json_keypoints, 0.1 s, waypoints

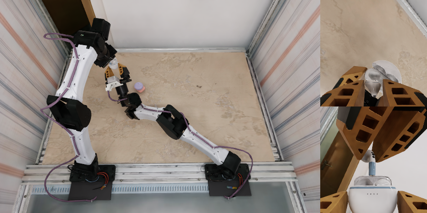R 451 213 211, 76 29 58, 7 -93 37, 49. L 448 236 260, 46 7 -88, 66 -69 29, 15. Camera -174 0 939, 49 0 -87, -1 -100 0
{"right": {"points": [359.2, 179.1, 141.6, 448.3, 245.4, 198.7, 453.1, 181.3, 223.9]}, "left": {"points": [392.5, 227.7, 365.9, 459.5, 224.2, 264.9, 436.4, 248.4, 254.8]}}

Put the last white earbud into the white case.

{"right": {"points": [359.0, 179.9, 141.5, 449.9, 226.3, 206.3, 451.6, 200.4, 216.4]}, "left": {"points": [396.9, 228.5, 370.6, 466.7, 226.4, 271.8, 447.2, 247.4, 262.2]}}
